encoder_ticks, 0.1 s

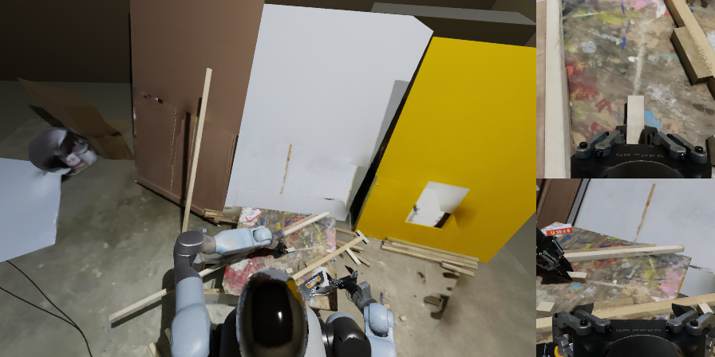R joints -112 77 72 135 18 -31 -38, 302 -341 161, 80 20 -57, 25 -97 1, 103. L joints -17 -71 79 -83 -67 35 11, 464 -129 20, 9 -49 -87, -98 -18 -1, 22. Camera -49 10 1250, 66 -3 -75, -5 -100 0
778,2927,2869,3580,2257,1695,1612,103,1858,1235,2942,1104,1285,2441,2169,22

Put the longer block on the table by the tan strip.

778,2927,2869,3580,2257,1695,1612,103,1839,1222,2979,1111,1255,2414,2161,0
